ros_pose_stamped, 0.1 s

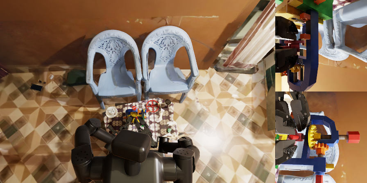R 362 -5 159, 86 52 -1, 52 -86 -1, 12. L 381 40 149, 86 -52 -1, 0 -1 100, 20. Camera 35 -27 1405, 43 2 -90, 2 -100 -1
right_pose: {position: {x: 0.3625, y: -0.0050, z: 0.1594}, orientation: {x: -0.686, y: -0.188, z: -0.677, w: 0.191}}
right_gripper: {position: 0.0123}
left_pose: {position: {x: 0.3806, y: 0.0396, z: 0.1487}, orientation: {x: 0.619, y: 0.347, z: 0.348, w: 0.612}}
left_gripper: {position: 0.0202}

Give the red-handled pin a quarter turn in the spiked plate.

right_pose: {position: {x: 0.3630, y: -0.0051, z: 0.1612}, orientation: {x: -0.685, y: -0.186, z: -0.678, w: 0.192}}
right_gripper: {position: 0.0000}
left_pose: {position: {x: 0.3792, y: 0.0426, z: 0.1444}, orientation: {x: 0.623, y: 0.349, z: 0.349, w: 0.607}}
left_gripper: {position: 0.0204}
